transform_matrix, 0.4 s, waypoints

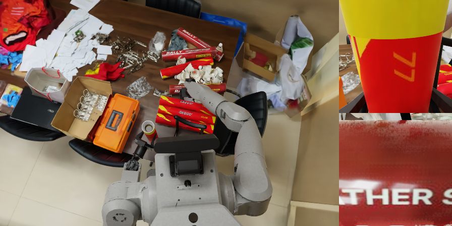R 636 -113 22, 2 0 -100, -2 -100 0, 81. L 343 152 249, 87 -49 -4, -49 -87 0, 67. Camera 42 51 1575, 30 -1 -95, -6 -100 -1
right matrix: 0.999 -0.023 0.022 0.636 -0.024 -1.000 0.002 -0.113 0.022 -0.002 -1.000 0.022; gripper: 0.081
left matrix: 0.035 -0.490 0.871 0.343 -0.016 -0.872 -0.489 0.152 0.999 0.003 -0.038 0.249; gripper: 0.067

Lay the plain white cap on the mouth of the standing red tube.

right matrix: 0.999 -0.024 0.022 0.635 -0.024 -1.000 0.000 -0.113 0.022 -0.001 -1.000 0.015
left matrix: 0.035 -0.488 0.872 0.343 -0.016 -0.873 -0.488 0.152 0.999 0.003 -0.038 0.249; gripper: 0.060
